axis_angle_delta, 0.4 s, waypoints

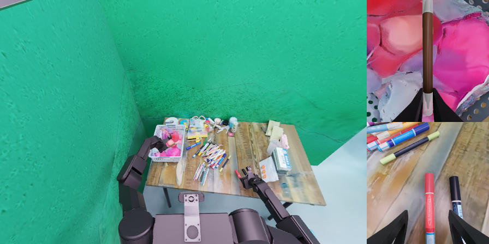R 378 -371 75, 67 21 -71, 31 -95 0, 51. L 620 182 90, 27 -24 -93, -82 -56 -10, 12. Camera -128 11 1171, 69 1 -73, -1 -100 -3

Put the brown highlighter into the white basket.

right position: 0.0 0.0 0.0; rotation: 0.55 0.44 0.71 0.1; gripper: 5.2
left position: 0.0 0.2 0.0; rotation: -0.35 -0.53 0.77 0.2; gripper: 2.5
